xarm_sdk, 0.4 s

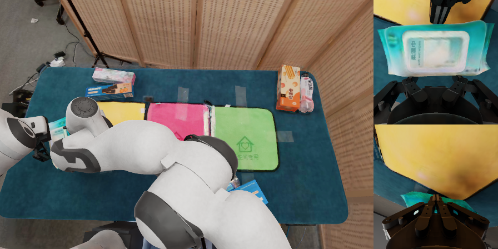R 412 435 65, -1 50 -87, -86 -44 -24, 1. L 364 545 49, 0 1 -100, -89 -45 0, 85. Camera 183 -29 860, 36 2 -93, 6 -100 0
right.set_servo_cartesian([411.9, 434.8, 64.6, -164.5, 25.9, -55.9])
right.set_gripper_position(12)
left.set_servo_cartesian([364.1, 545.0, 49.2, -179.8, 0.4, -63.2])
left.set_gripper_position(849)

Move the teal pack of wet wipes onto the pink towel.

right.set_servo_cartesian([413.2, 385.4, 69.9, -164.1, 27.2, -55.5])
right.set_gripper_position(0)
left.set_servo_cartesian([379.1, 473.0, 51.7, -179.9, -0.1, -63.2])
